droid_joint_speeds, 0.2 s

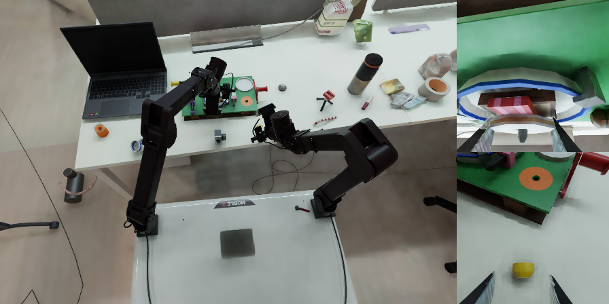R joints 27 85 29 18 6 2, 336 -147 46, 72 27 -64, 36 -93 2, 48. L joints -33 137 120 -43 -13 163, 518 27 60, 50 -10 -86, 18 98 0, 53. Camera -198 31 886, 46 -3 -89, -10 -100 -2

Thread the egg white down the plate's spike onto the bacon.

[-0.01, 0.11, 0.00, 0.11, -0.01, -0.01, 0.46, 0.00, 0.00, 0.00, 0.02, 0.03, 0.01, 0.23]
